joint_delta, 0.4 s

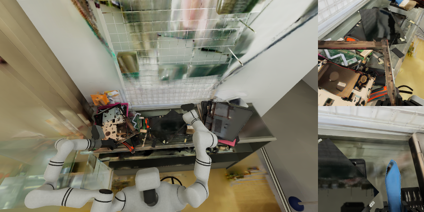R joints -73 -52 -32 -62 -44 -46 199, 528 -351 68, 42 -23 -88, -6 -97 23, 28. L joints -23 -32 84 91 48 82 -142, 333 227 161, 30 -54 -79, -87 -50 1, 17. Camera -52 -54 1022, 62 -3 -78, -8 -100 -3

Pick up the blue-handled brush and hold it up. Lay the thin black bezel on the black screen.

R527542519468497485455472 L385541512492460538433483
